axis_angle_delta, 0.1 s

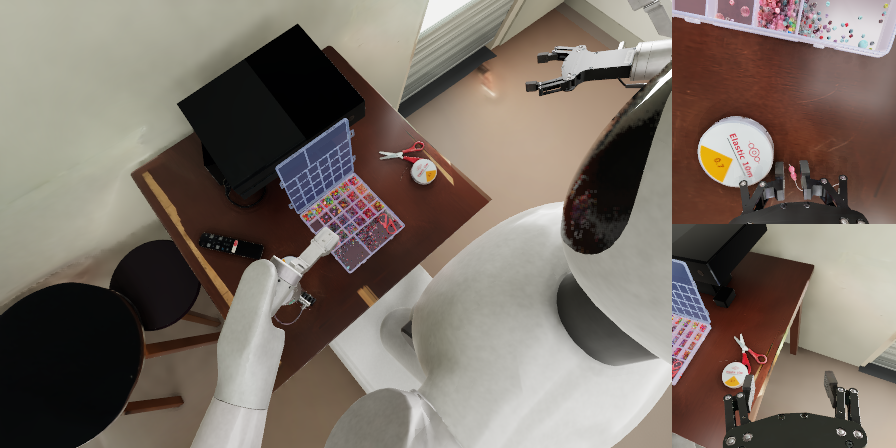R 258 -417 291, 76 33 -57, 39 -92 -2, 71. L 260 199 11, 3 -10 -99, -96 -26 0, 16. Camera 142 185 800, 23 -19 -95, -63 -78 0

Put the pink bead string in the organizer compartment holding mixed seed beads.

left position: 0.0 0.1 -0.1; rotation: -0.48 -0.88 0.03 0.4; gripper: 0.6
